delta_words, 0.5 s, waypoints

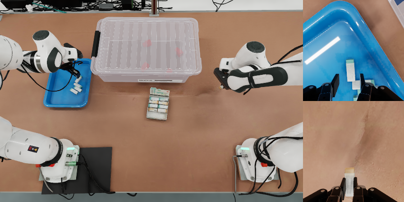R 415 961 449, 0 100 -1, -48 1 88, 18. L -474 974 530, 2 100 -1, 82 -2 -57, 42. Camera 1040, -1 94 35, 100 1 0

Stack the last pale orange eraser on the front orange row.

R left 164 up 15 near 121 tipaway 4 cw 12 close 18 L right 0 close 1
